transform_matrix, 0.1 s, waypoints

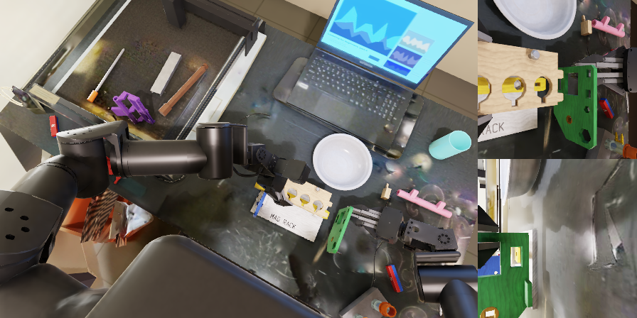R 389 -216 75, -5 86 -50, -100 -6 -1, 11. L 363 -48 89, 5 -70 -71, -100 -6 -1, 71. Camera 166 16 899, 24 13 -96, 49 -87 0
right matrix: 0.036 -0.998 -0.045 0.389 -0.502 -0.057 0.863 -0.216 -0.864 -0.008 -0.503 0.075; gripper: 0.011
left matrix: 0.037 -0.998 0.048 0.363 -0.713 -0.061 -0.699 -0.048 0.700 -0.008 -0.714 0.089; gripper: 0.071

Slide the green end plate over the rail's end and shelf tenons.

right matrix: 0.033 -0.998 -0.045 0.388 -0.502 -0.055 0.863 -0.210 -0.864 -0.006 -0.503 0.068; gripper: 0.000
left matrix: 0.033 -0.998 0.045 0.363 -0.709 -0.056 -0.703 -0.047 0.705 -0.008 -0.709 0.090; gripper: 0.031
